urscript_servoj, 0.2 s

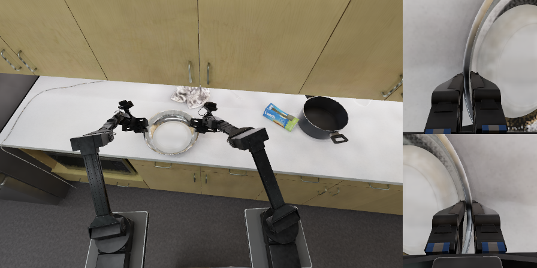R joints 25 55 -15 25 27 11, 530 -15 64, 31 34 -89, -7 -92 -38, 8. L joints 8 51 -12 -35 44 32, 540 275 72, 23 -38 -90, -6 -92 38, 7. Camera -95 -22 1078, 51 -1 -86, -5 -100 -1
servoj([0.4282, 0.9676, -0.2681, 0.4442, 0.4662, 0.1847]) # right
rq_move(226) # right
servoj([0.1318, 0.8946, -0.2058, -0.6145, 0.7638, 0.5625]) # left
rq_move(229) # left

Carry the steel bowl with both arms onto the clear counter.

servoj([0.4359, 0.9902, -0.2856, 0.4439, 0.4597, 0.1621]) # right
rq_move(255) # right
servoj([0.1347, 0.9330, -0.2261, -0.6211, 0.7512, 0.5616]) # left
rq_move(255) # left
